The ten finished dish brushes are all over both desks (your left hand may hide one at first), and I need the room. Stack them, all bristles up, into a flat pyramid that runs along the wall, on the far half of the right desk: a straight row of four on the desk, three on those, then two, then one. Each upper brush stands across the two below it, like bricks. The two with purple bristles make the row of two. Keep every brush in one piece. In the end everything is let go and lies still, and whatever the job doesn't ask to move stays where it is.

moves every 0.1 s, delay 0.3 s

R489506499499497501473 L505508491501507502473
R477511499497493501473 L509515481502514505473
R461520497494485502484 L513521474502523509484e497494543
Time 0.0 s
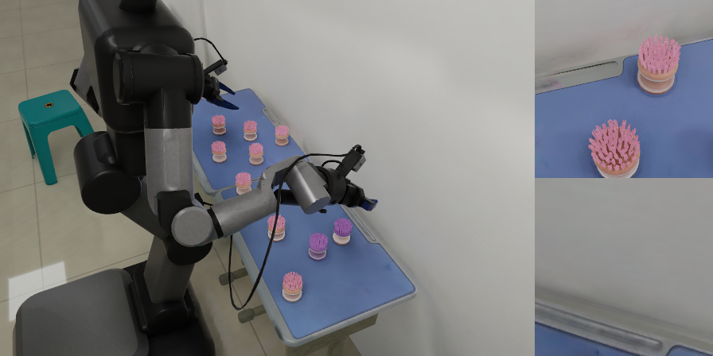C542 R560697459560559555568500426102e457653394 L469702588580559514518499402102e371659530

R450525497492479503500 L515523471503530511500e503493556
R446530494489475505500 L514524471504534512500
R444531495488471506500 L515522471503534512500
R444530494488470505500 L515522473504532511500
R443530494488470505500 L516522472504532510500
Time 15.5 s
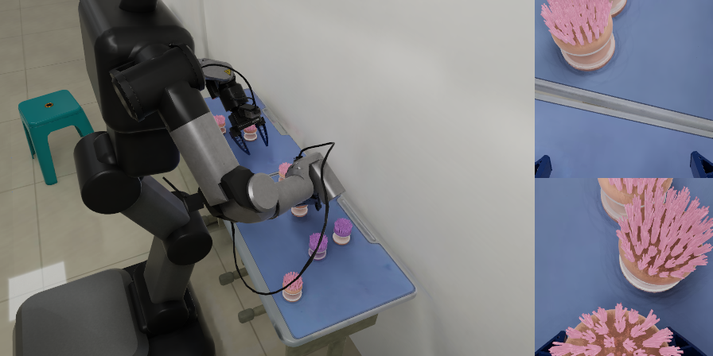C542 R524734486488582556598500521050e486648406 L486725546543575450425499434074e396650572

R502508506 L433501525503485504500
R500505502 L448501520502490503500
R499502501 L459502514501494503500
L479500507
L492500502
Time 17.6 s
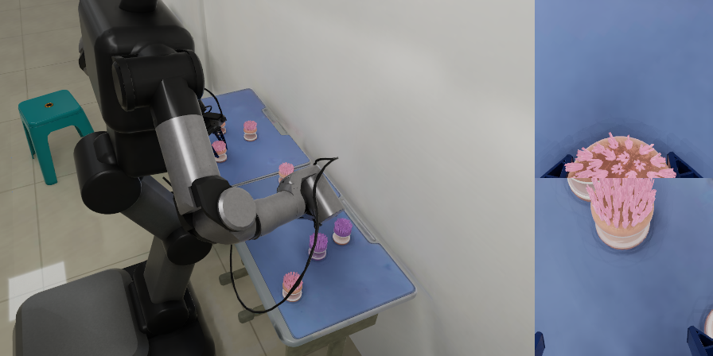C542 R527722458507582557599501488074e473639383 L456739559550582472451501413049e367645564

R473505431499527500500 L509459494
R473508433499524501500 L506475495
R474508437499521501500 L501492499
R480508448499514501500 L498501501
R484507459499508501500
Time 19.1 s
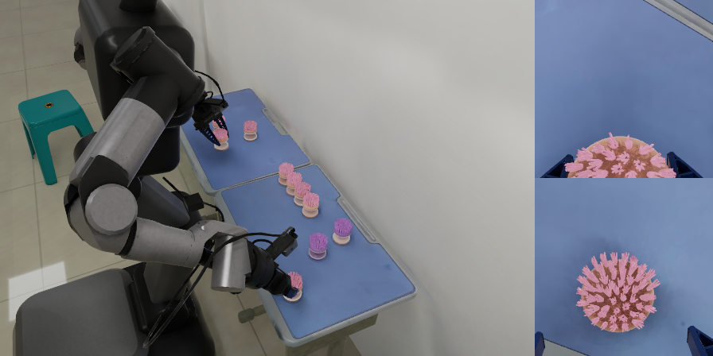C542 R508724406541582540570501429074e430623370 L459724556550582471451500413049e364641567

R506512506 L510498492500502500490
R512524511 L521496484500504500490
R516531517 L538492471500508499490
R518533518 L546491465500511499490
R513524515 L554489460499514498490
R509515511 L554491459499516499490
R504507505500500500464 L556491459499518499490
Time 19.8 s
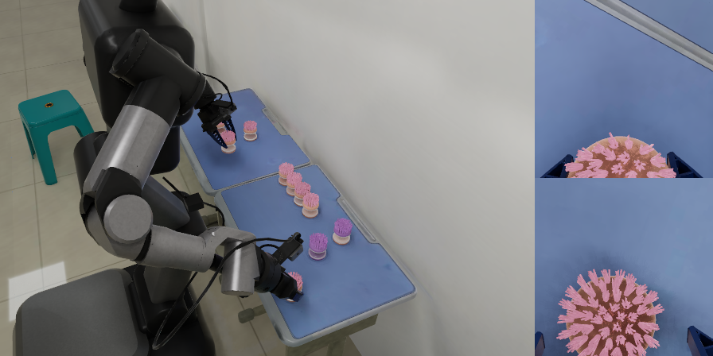C542 R512734410540582540570500429074e434630372 L468722549547583469444500417049e373646568

R501503503500500500464 L555491458500518499490
R500501501500500500476 L555491458500517499490
R500501501500500500489 L554492457499517499490
R499487502500500500489 L553494457499515500490
R499472503500500500489 L552496456500514500490
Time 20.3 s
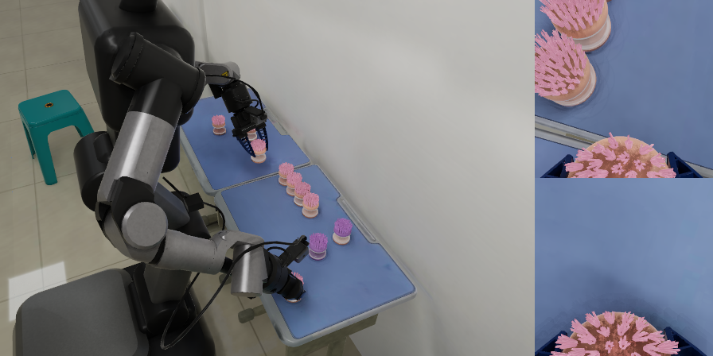C542 R516739413541582540570500428050e438635375 L495719530536582456423500436049e404654568

R502460507 L543501460500510500490
R503457511 L535505467500505500490
R502473509 L521509478
R501491502 L512509484
L504510492
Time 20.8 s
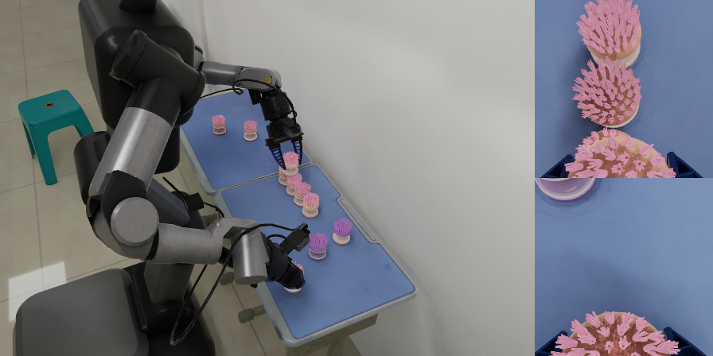C542 R516728416540582540569501428050e436631372 L519718511526582449411500455049e436651557

L502507494
L501504497
L500501496e502497502
L500500496e501497503
hold
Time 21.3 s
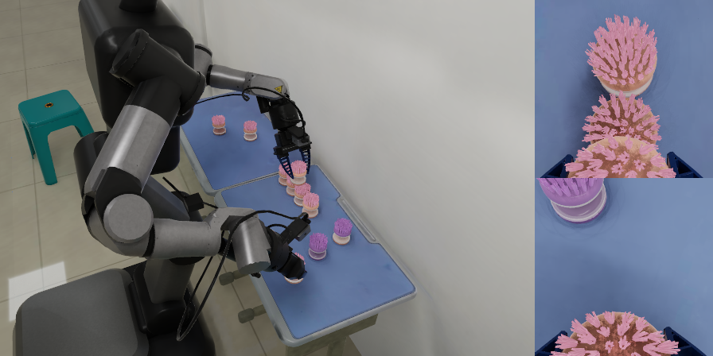C542 R516724417541582540570501428050e434629371 L524722506526582449411500455049e443649551

hold
hold
hold
R502498513500497500490 L500500499500500500526
R503496526500494500490 L500500499500500500526
R506493546501487499490 L496492506500500500518
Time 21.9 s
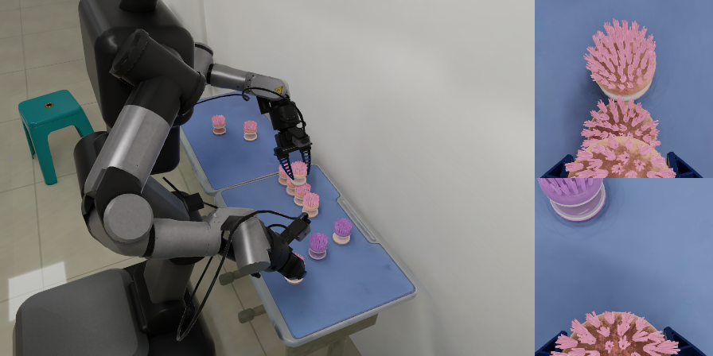C542 R516724417541582540570500428050e435629371 L524722505526582449410500456049e443649552

R507492557501481500490 L493483513
R509491564501476500490 L484483531500498500500
R510490566501472499490 L477485543500496500500
R510491567501470499490 L469494555500490500500
R511492566500470499490 L467498557500485500500
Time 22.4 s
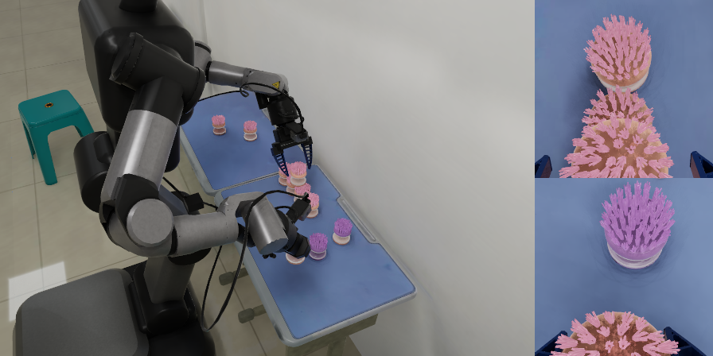C542 R518722435531583547583501444050e445633373 L522718509526582449410500456074e439649556

R512492567500471499490 L464504559500482501500
R512493567500472499490 L466505559500480500500
R512495567501475500490 L465507560500478500500
R512496568501478500490 L464508559500477500500
R512501557501486500490 L464509559500477500500
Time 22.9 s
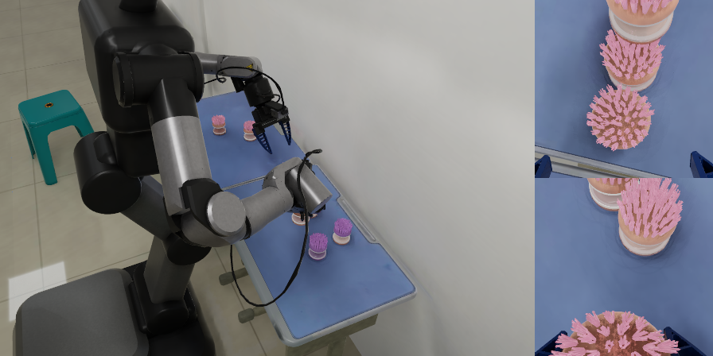C542 R522718467503583556600500494050e473640384 L507716536537582456423500436074e417650571

R510505547501493500490 L464509559501477501500
R505510529 L464509559501478501500
R502510519 L465509558500479500500
R501509508 L466510557500482500500
R500507505 L466510555500485501500
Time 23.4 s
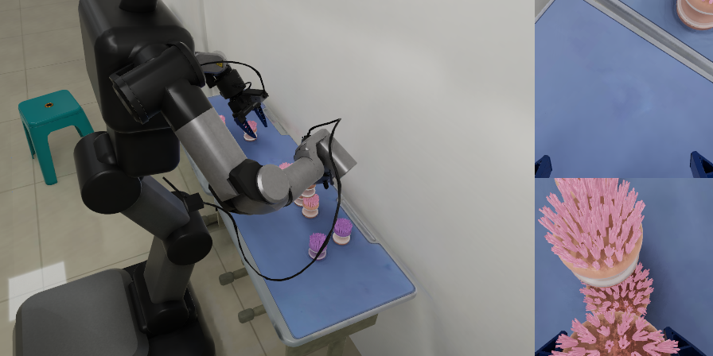C542 R528719494488582556598500520050e492645407 L490719566551582474455500411074e391647575

R500504503 L473507544500489501500
R499502502 L479506535501493500500e491498498
L490503518500497500500
L496501506
hold
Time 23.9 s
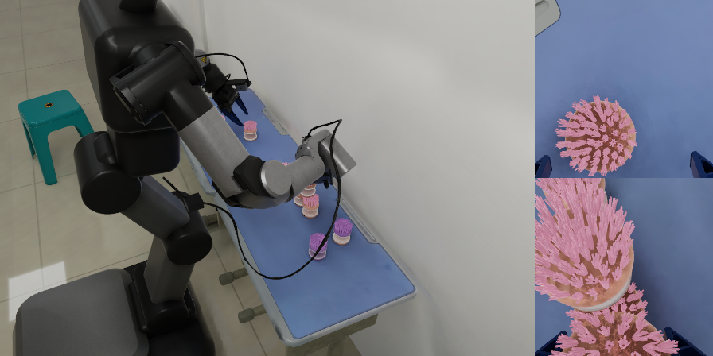C542 R528723497488582556598501520050e493646412 L475724591556582488479500402074e379644575

hold
hold
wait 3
R500499500500500500526 L509512498
R500499500500500500526 L517523497
R502490493500500500519 L521531494
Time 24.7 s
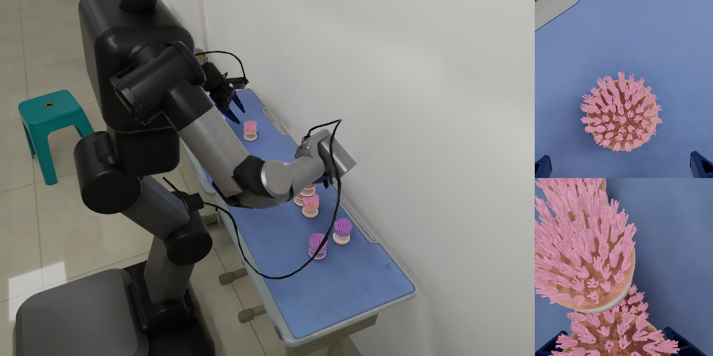C542 R528723497488582556598500521050e493646412 L473724594556582489481500402074e380644574

R504482485 L523533495
R513482466499507499500 L518526495
R519486452499515500500 L512516497
R521497450500525500500 L505507500501500500464
R520505455500533500500 L501503499500500500464
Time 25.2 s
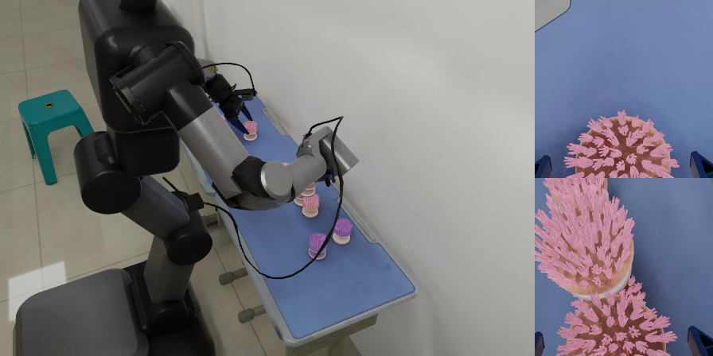C542 R529718493489582556598500519075e492645408 L482736593556582489481499402074e389650572

R515510459500535500500 L499502499500500500477
R515510462500534500500 L499502499500500500488
R514512463500533500500 L500487499500500500488
R515513463500532500500 L500472498500500501488
R513512468501523500500 L503461495
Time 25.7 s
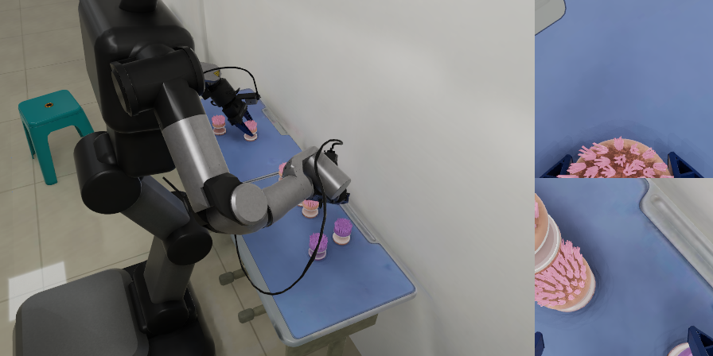C542 R540718471519582554595500467075e480644392 L484739592557582489481500402050e393651571

R512510473501515500500 L504459491
R507506483500508501500 L502475493
R502502494 L500492499
L498501501
hold
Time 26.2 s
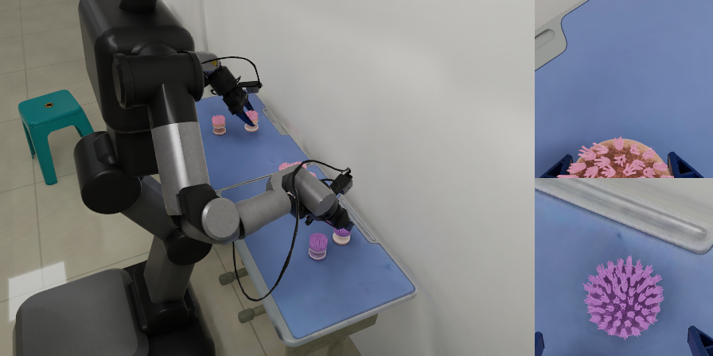C542 R548724455539582542573500432075e468648390 L486724589556582489482499402050e388648574

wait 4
R505512505 L505498488501504500490
R511524511 L512495475501507500490
R513532517 L523490455499515499490
R515533519 L528488443499521499490
R511525515 L532487436499526499490
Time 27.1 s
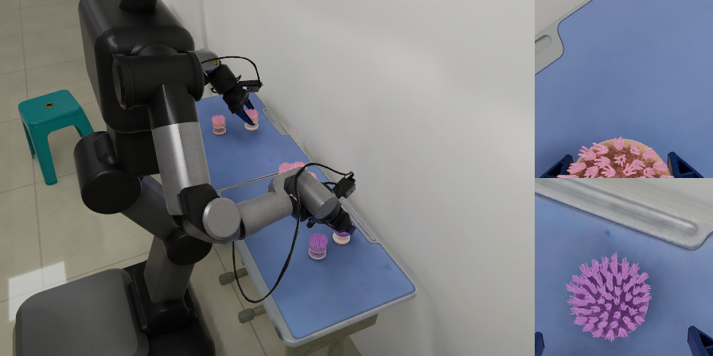C542 R550727455539582541572500431075e469649392 L486723586555582488479500402050e389647575

R506516511 L533488434500530499490
R503507505500499500463 L533490434500531499490
R500503503500499500463 L533491434499531500490
R500500501500500499476 L533494434499528500490
R500500500500500499488 L534496434500526499490e560501474
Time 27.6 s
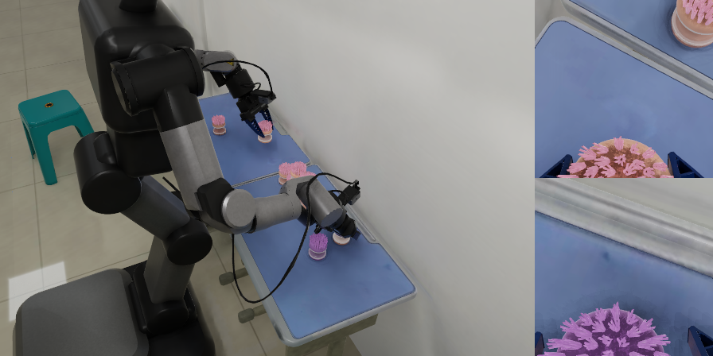C542 R555739461539582541572500431069e475653402 L500718558545582466439500421050e404649574

R499491501500500500489 L528502440500518500490e549502470
R499481501500500500489 L526505447499511500490
R500467503 L516510465500506500490
R498459504 L511510477
R497460507 L505510489
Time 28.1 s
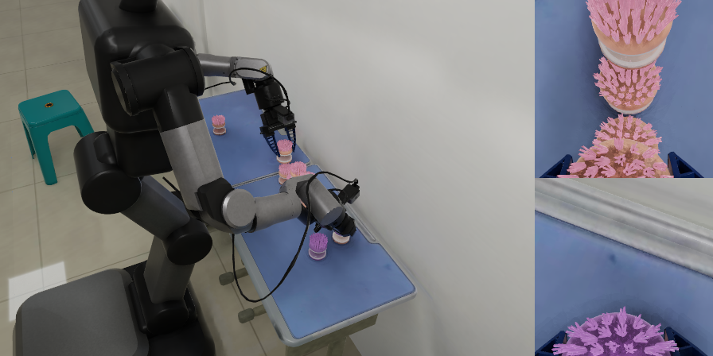C542 R555737462539582541572501431050e475653402 L515718526527582450412500453050e430649565

R497465507 L503507492
R498481504 L501503497
R501493500 L501500497
R500500498 L500500498
L500500498
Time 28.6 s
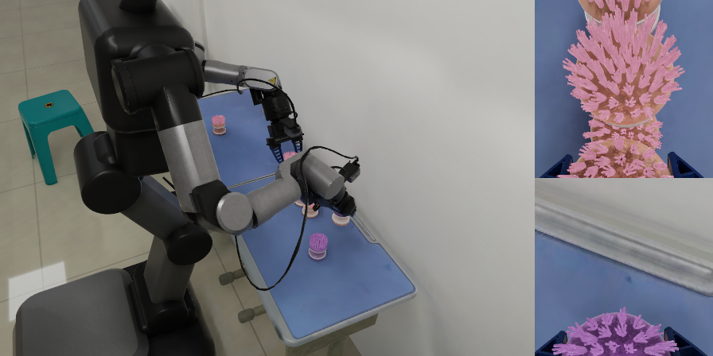C542 R553720465539582541572500431050e474651397 L518722518525582449410500455050e437650559

L500500498
L500500498
L500500498
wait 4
R495491506500496500490 L500500500500500500525
R490481512500492500490 L500500500500500500525
R482470525500483500490 L496492506499500500518
R476465535500477500490 L493484513
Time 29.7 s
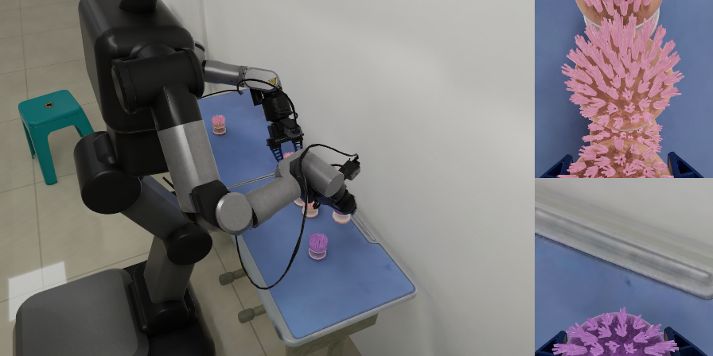C542 R553719465539582542573500432050e475650397 L518722518525582449410500456053e437650559

R473466542500471499490 L482483530500497500500
R471471545500468499490 L471485539500495500500
R470479548500468499490 L460494548500490500500
R470485550501468500490 L457498550500486500500
R468494554500470500490 L453503551500483501500
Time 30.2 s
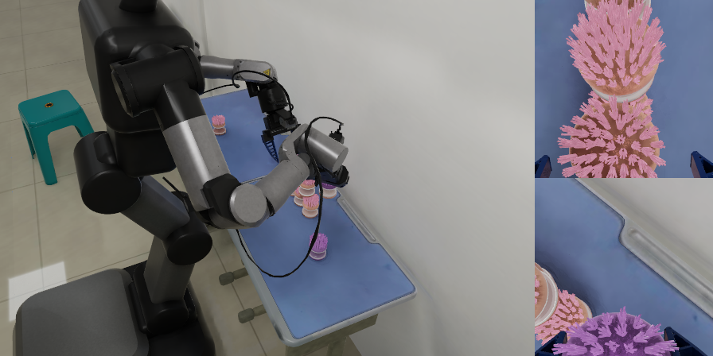C542 R541705480520582553593500463050e483645396 L513717525526582449411500454074e430649564

R469499556500472500490 L454503551500481500500
R470506550501481501490e519497538 L453505551500478500500
R478510541500490500490e511499530 L453506551500477501500
R484512526499495500490 L452507550500477501500
R489509519 L452507551501476501500
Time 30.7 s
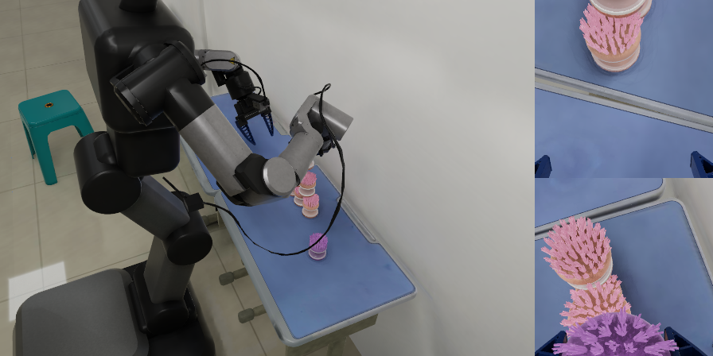C542 R525700506491582557599500515050e495643411 L492716549540581458427500431074e400648575

R495508509 L451508550500476501500
R496507506 L452508550500477500500
R498504503 L452509550500478501500
R498501502 L451509550500479501500
L454508549501482501500e477493484
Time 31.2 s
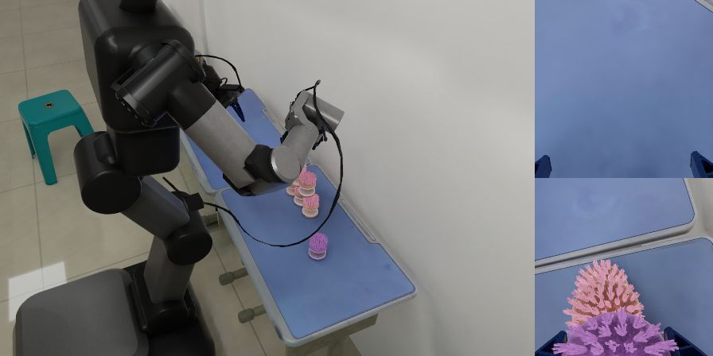C542 R520705516488582556598500521050e497644420 L469719574554581477461500408074e373642572

L455508546500485501500e483496486
Re504496498 L465506537500490500500
Re504496497 L472505531500493500500
L486502516500496500500
L495501507
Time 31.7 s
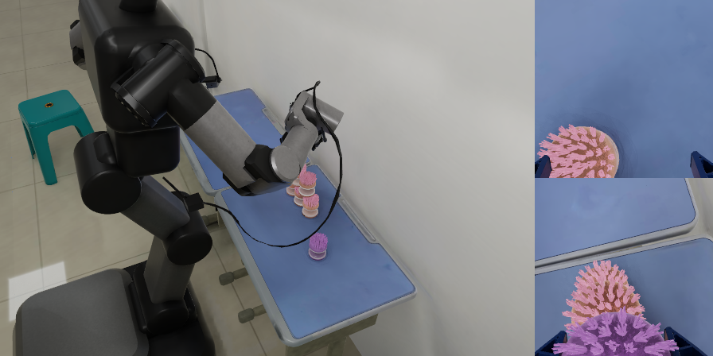C542 R519706516488582556598500521050e497644420 L447724597557582494491499400074e360638565

L500499501
hold
hold
hold
hold
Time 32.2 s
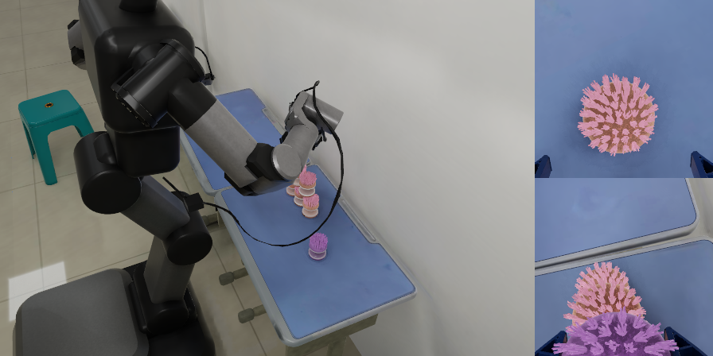C542 R519706517488582556598500521050e498643420 L442725603557582497495499400074e359638565

R500500500500500500526 L508511501
R500500500500500500526 L516522502
R501493493500500500518 L523530499
R503485486 L525532499
R507486469500502500500 L519524498
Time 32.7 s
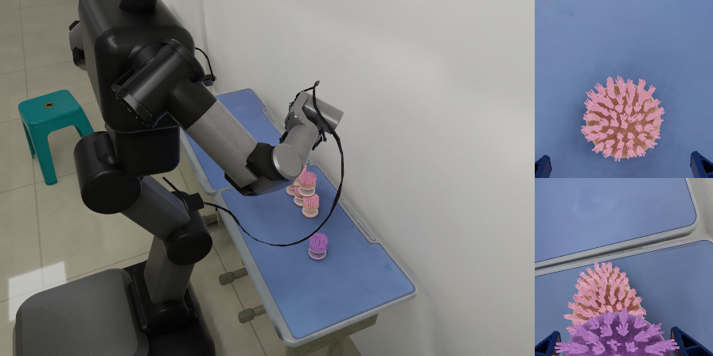C542 R519706517488582556598500521065e498643419 L444727603557582497496500400074e361639565

R509491456 L513515498
R509504442499507500500 L506507499500500500463
R510512438500511499500 L503502499500500500463
R508519436500514500500 L500501500500500500476
R507521437499515501500 L500501499500500500488
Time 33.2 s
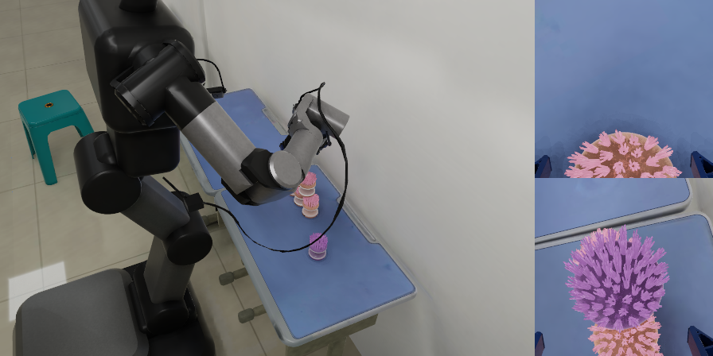C542 R522701503489582556598500519075e497640407 L452739603557582497496500400068e371647566

R507523437499516501500 L501491499500500500488
R507524437499517500500 L501481499500500500488
R506526437499517500500 L501467498
R506526438499516501500 L502460497
R507525440499514501500 L504462495
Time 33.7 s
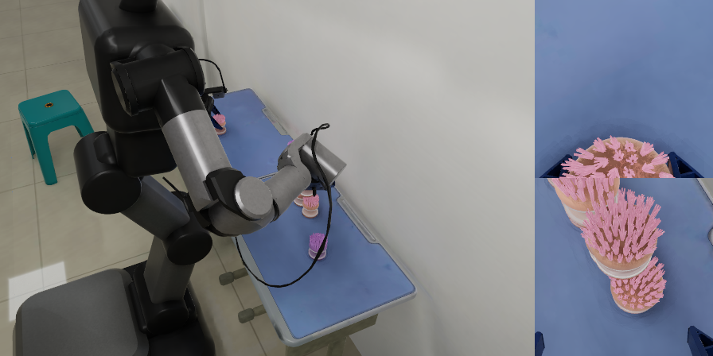C542 R527710473504582558600500493075e482636385 L453737602558582497496499400050e370646566

R507524443499512500500 L504467494
R505519455499508500500 L502482496
R503515465499505501500 L500494500
R503508483
R502503493
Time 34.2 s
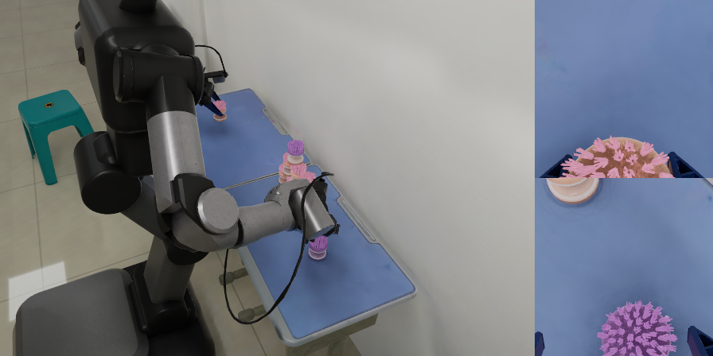C542 R530721445517582555596500471075e468633375 L455720600558582497496499400050e363639568

hold
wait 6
R502512508
R505524515
R506532522
R507533524
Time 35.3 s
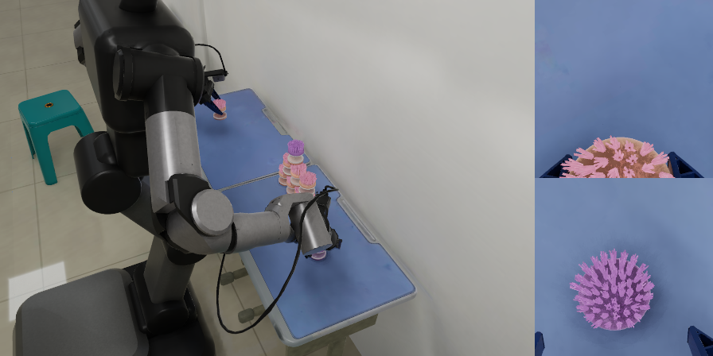C542 R532725438519582554594500467075e467634375 L454719600557582497496500400050e363638568

R505525519
R503516512
R502507505500500500463
R500503502500500500463
R500501500500500500476
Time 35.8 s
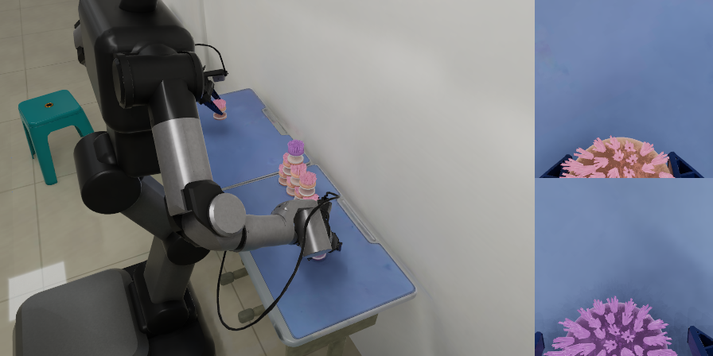C542 R534738447519582554594500467075e471643385 L454719600557582497496500400050e363638568

R500501500500500500488
R499491501500500500488
R499481501500500500488
R500468502
R500460504
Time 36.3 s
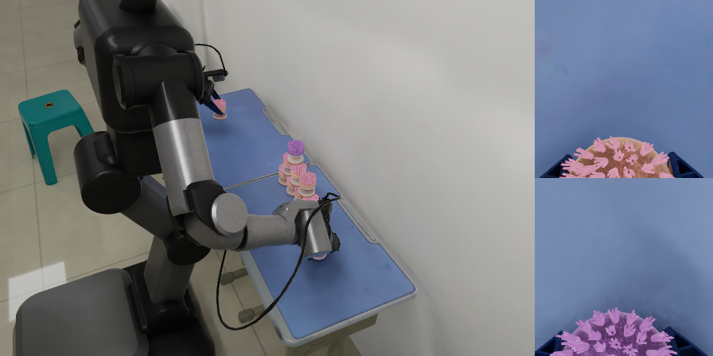C542 R535739448519582554594500467051e471643385 L454719600557582497496500400050e363638568

R499461507
R498467508
R499482505
R500493501
hold
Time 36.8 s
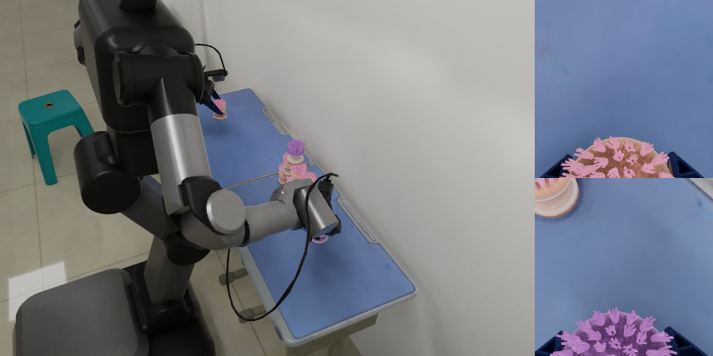C542 R534723451519582554594501467051e471637379 L454719600557582497496500400050e363638568

hold
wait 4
R499493511500497500490
R497486522500494500490
R494475540500488499490
R491470549500483499490
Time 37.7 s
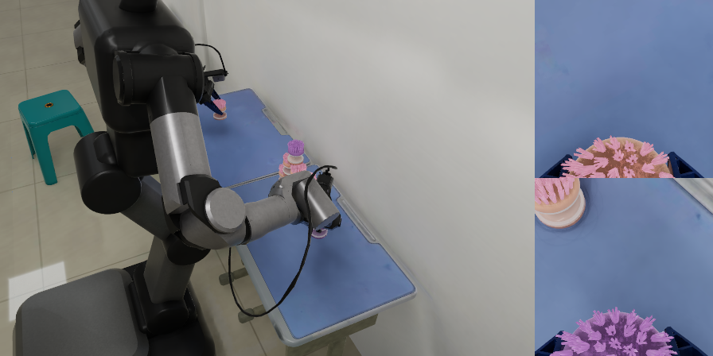C542 R534719452518582554595500468051e473635378 L454719600557582497496500400050e363638568

R492467558501478499490
R492468560501476500490
R492472565501477499490
R491477567501479499490
R491491559501485500490
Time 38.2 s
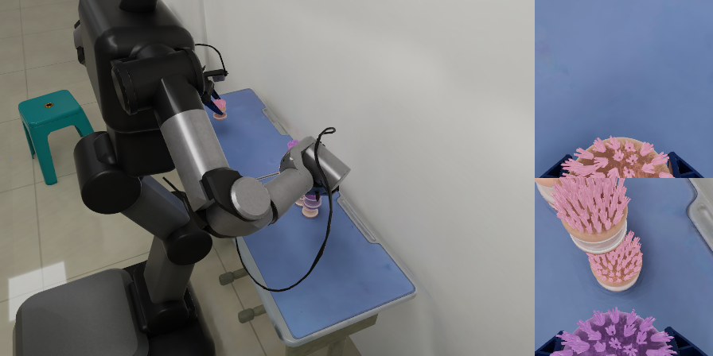C542 R530707473503583556600501494051e484635386 L454719600557582497496500400050e363638568

R493502550501492500490
R494512531500496500490
R495513518
R498512507
R498509504
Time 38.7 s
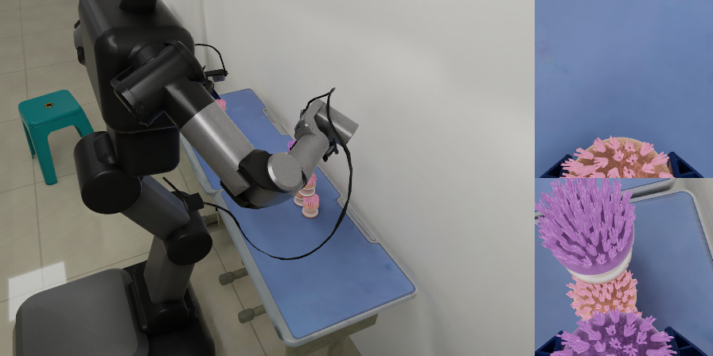C542 R526701500489582556598500520051e498638406 L454719600557582497496500400050e363638568

R499504502
R499502501
hold
hold
hold
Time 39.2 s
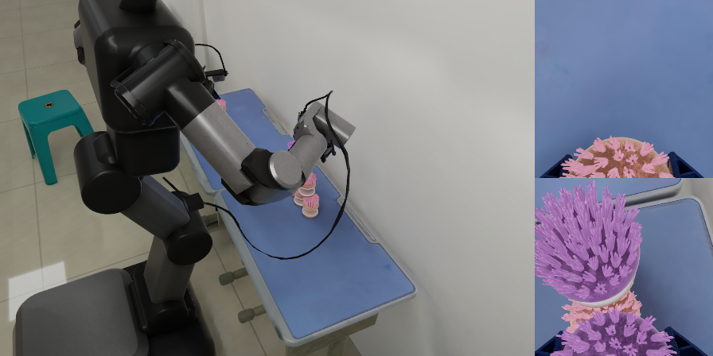C542 R525705503488582556598500521051e498640410 L454719600557582497496500400050e363638568

hold
R499500501500500500525 L509494488500503500490
R499500501500500500525 L518488476500505500490
R501492494500500500540 L530480461500510500490
R502484487500500500529 L535476453500514500490
R503485467500502500516 L541473448500517499490
R501489453500504500500 L541473447500519499490
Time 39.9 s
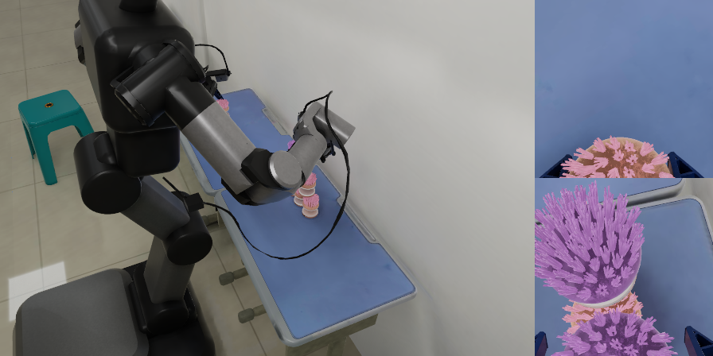C542 R525705503488582556598500521078e497640408 L459716594557582494491500400050e364639569

R499501440499510500500 L542472446500521499490
R497507436499515500500 L542473447501522499490
R493515432499518500500 L543474446501523499490
R493517434499520500500 L543474445500523499490
R491519433499522501500 L543474444499523499490
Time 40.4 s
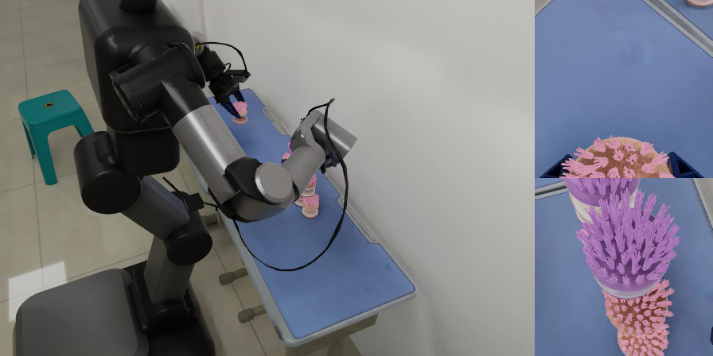C542 R525701484493582558599500512099e491635392 L478703567552582477460499408050e378641576

R492519434499523501500 L543475445500522499490
R491521434499522501500 L544477444500521499490
R491521434499521501500 L543478443500520499490
R491521437499519501500 L543481443500518500490e571483489
R492520441499516501500 L543484442500517500490e569477484
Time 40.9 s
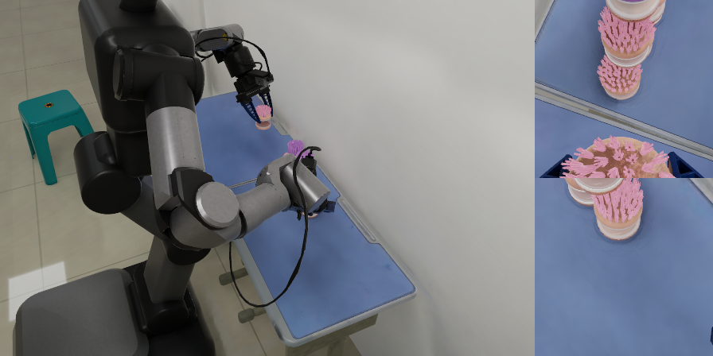C542 R523709452515581556597500475099e467627371 L499691540539582458427500431050e408643580

R493516453499511501500 L540492449501512499490
R495513463499507501500 L535498452500508499490
R498506481500503500500 L523507468500504500490
R500502492 L514511481e516492490
R502499499 L506512493e507493500
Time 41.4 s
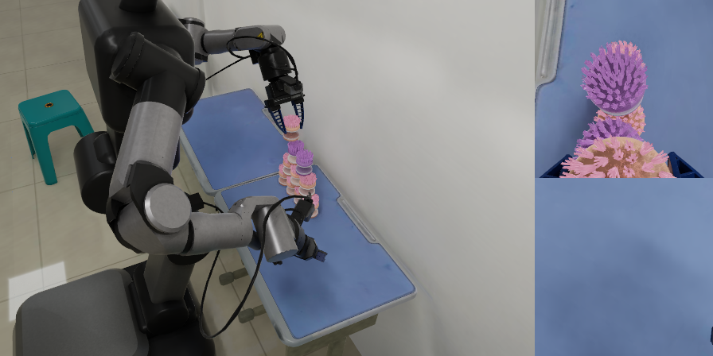C542 R519718425528582550587500451099e450622366 L519684512527582449412500453050e439637572

L502509498
L501505500
L500502500
hold
hold
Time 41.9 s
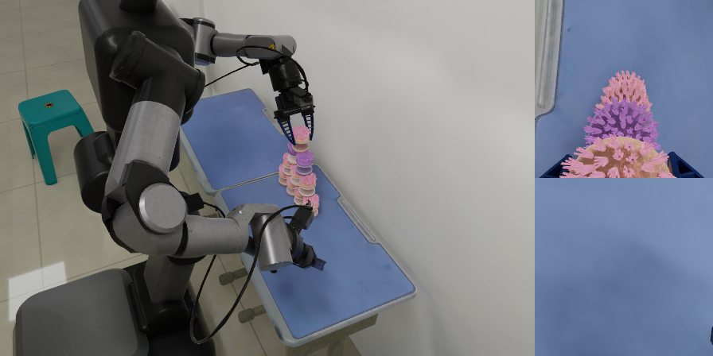C542 R519719422529582549586500449099e449621366 L524688505525582448410500455050e446635566

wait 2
L500501499500500500525
L500501499500500500525
L498493505500500500540
L495485510500500500528
L490474522500500500516
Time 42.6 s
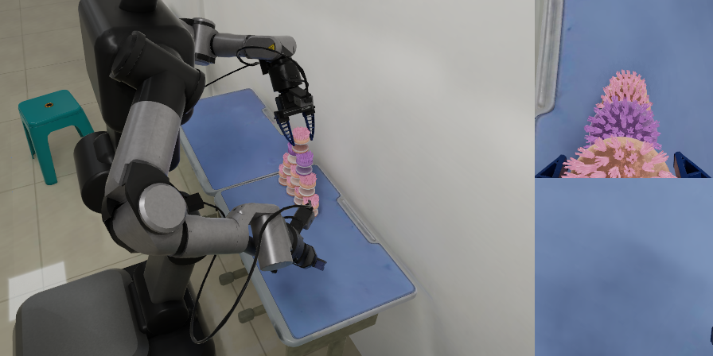C542 R519719422529582549586500449099e449621366 L524688505526582449410500455064e446635567

L485469529e487478530
L481473537e479477535
L476481540
L479489532
L484494525
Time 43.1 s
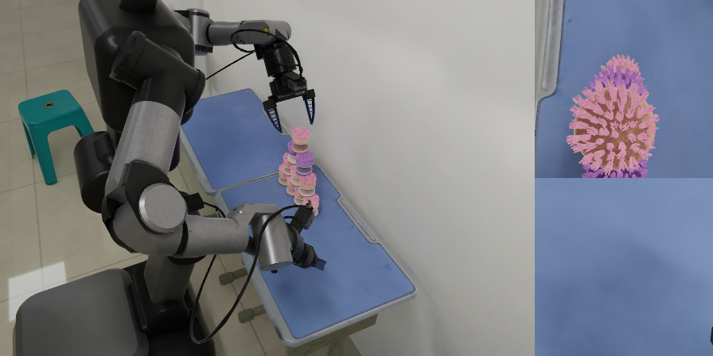C542 R519719422529582549586500449099e449621366 L519679514525582448410499456099e442630575

L491497512e489491511
L497499505e496492506
hold
hold
hold
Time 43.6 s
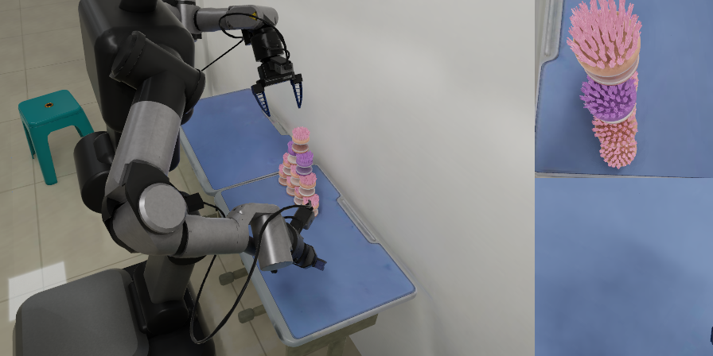C542 R519719422529582549586500449099e449621366 L511675526525582448410500456099e433625584

hold
hold
hold
hold
hold
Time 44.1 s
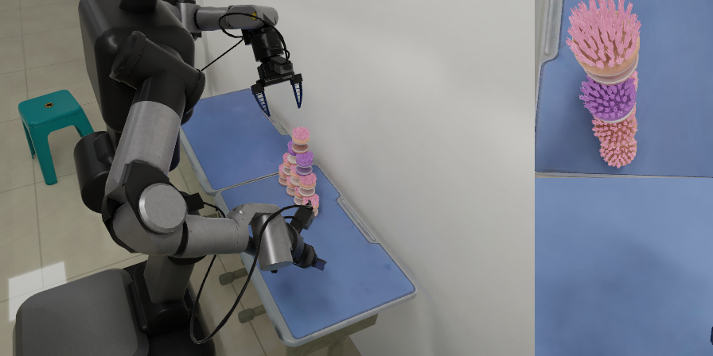C542 R519719422529582549586500449099e449621366 L511674526525582448410500456099e433624585

hold
hold
hold
hold
hold
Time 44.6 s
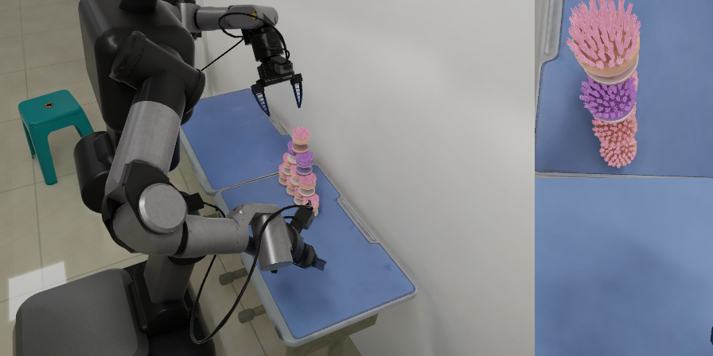C542 R519719422529582549586500449099e449621366 L511674526525582448410500456099e433624585

done
